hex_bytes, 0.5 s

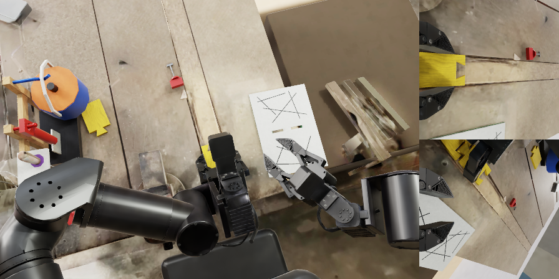R 154 804 180, -45 59 67, 63 -32 71, 41. L 15 865 178, -16 81 56, 97 1 25, 57. Camera 890, 0 97 25, 100 0 0

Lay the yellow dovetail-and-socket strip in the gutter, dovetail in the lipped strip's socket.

8008008008008008009DA7E380681E801800800D8A
